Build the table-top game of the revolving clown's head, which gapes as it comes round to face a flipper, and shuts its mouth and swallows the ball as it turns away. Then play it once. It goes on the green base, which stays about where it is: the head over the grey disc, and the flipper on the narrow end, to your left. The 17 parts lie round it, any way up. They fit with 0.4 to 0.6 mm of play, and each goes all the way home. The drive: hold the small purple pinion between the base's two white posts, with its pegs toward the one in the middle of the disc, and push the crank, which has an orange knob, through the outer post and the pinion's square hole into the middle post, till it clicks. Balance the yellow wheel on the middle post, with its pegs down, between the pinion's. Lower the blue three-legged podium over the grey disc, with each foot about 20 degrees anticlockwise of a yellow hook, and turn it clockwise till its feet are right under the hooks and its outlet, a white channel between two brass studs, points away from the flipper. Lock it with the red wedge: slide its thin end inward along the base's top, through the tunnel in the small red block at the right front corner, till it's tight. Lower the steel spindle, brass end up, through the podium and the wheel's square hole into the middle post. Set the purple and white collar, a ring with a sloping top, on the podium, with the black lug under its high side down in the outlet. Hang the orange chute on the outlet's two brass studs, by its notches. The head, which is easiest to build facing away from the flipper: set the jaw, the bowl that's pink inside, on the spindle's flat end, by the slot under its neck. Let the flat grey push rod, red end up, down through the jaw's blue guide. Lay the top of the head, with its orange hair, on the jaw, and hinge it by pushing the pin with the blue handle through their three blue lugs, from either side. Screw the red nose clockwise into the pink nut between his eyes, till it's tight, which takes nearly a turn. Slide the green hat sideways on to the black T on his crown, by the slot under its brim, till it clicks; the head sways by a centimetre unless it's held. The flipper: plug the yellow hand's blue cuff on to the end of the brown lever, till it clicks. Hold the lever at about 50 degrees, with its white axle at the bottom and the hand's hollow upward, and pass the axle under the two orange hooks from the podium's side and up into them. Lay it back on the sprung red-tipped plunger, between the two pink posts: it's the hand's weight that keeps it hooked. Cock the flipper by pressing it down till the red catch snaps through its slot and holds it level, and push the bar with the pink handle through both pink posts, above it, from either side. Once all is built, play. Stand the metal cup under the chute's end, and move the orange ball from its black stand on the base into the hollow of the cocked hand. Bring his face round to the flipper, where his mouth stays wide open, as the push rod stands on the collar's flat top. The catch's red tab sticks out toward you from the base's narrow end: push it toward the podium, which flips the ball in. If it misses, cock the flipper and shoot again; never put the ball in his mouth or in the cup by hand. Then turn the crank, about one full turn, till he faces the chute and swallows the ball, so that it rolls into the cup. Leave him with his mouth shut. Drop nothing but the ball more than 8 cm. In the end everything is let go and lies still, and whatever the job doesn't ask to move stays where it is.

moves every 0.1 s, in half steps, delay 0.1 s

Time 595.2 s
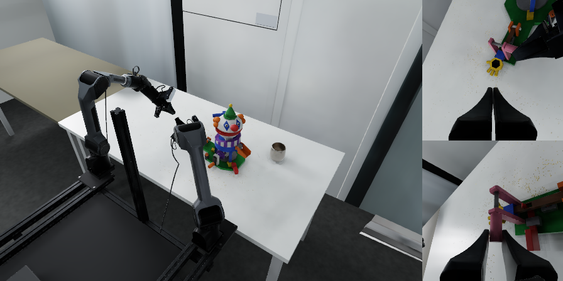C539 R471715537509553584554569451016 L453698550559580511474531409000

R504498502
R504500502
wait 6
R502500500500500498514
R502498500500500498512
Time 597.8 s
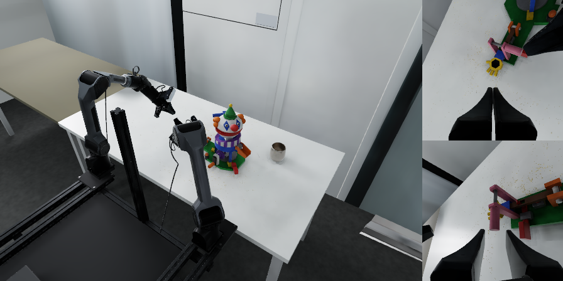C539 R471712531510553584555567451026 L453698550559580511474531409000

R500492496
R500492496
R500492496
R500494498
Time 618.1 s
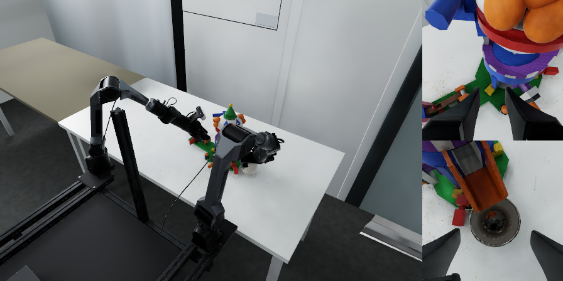C539 R545717480487589544594497533094 L495705512570568522529501404034

L499538470498486504500
L499536472496488504500
L499530478496490504500
L498524484498492502500
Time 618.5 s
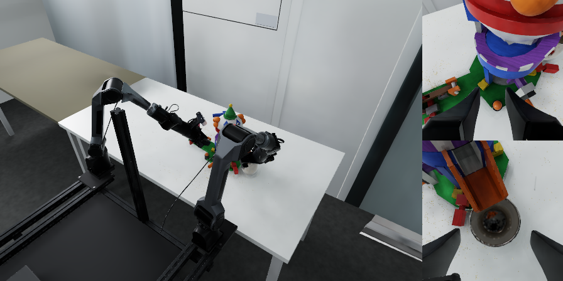C539 R545717480487589544594497533094 L495710508567570524534500406034

L498522486498492502500
L497522490498494502500
L499524492
L499524492
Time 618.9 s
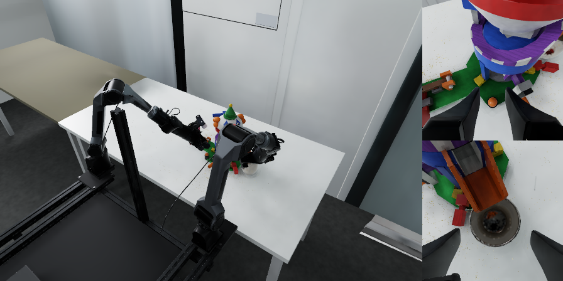C539 R545717480487589544594497533094 L495713506566571526538498408034

L501522494
L500514496
L500510498
L500508498
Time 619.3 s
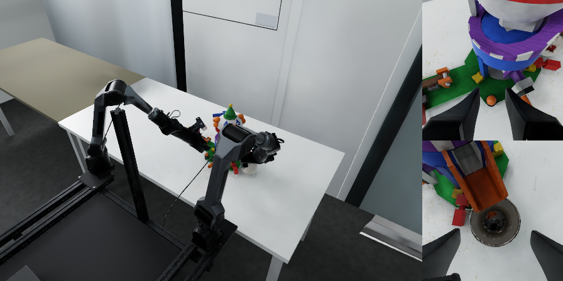C539 R545717480487589544594497533094 L495715505566571525538498408034

L500508498
L500508498
L500506498
L500506498
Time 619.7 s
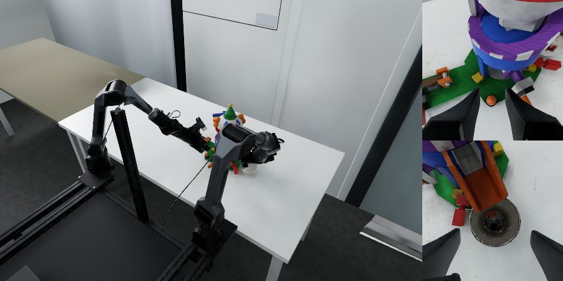C539 R545717480487589544594497533094 L495715505566571526538498408034

hold
hold
hold
hold
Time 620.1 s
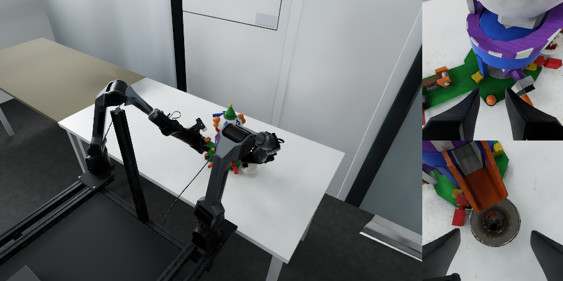C539 R545717480487589544594497533094 L495716505566571526538499407034

hold
L500508502500498500500
L499516506
L501530506
L501534506
L501532508500496500500
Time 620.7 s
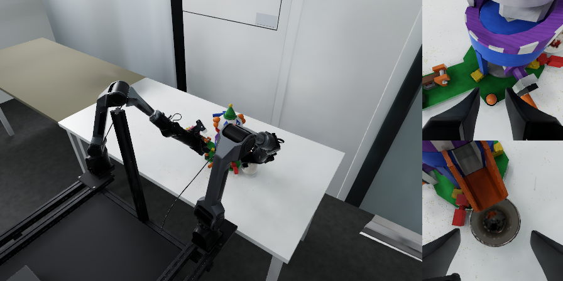C539 R545717480487589544594497533094 L495720505565571526538499407034

L501524508
L501518508
L501516506
L502512504
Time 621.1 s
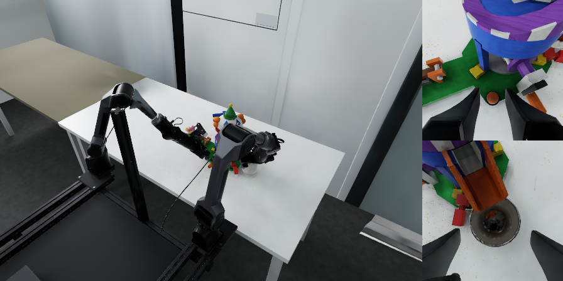C539 R545717480487589544594497533094 L495724506565571527539499408034

L500512504
L500512504
L500514504
L502508504500500498474
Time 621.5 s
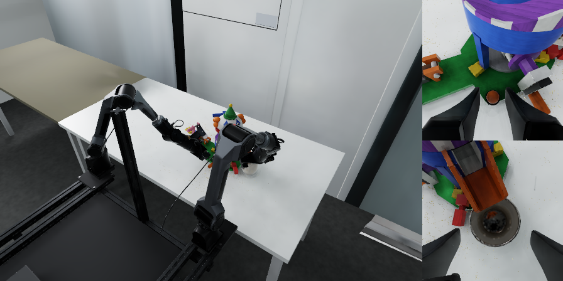C539 R545717480487589544594497533094 L495726506564571527539499408034

L502504504500500498474
L500500504500500498487
L499500506500498500492
L499498506500498500492
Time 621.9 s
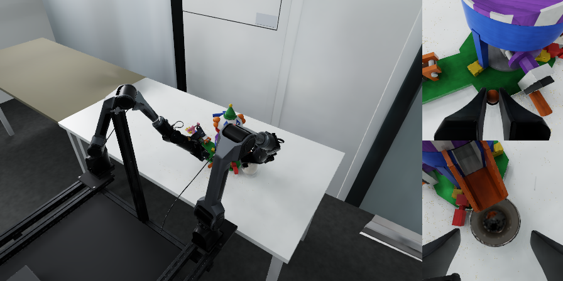C539 R545717480487589544594497533094 L495727505565571527539499408016

L499500506502498500492
L500500504
L500500504
L500498504
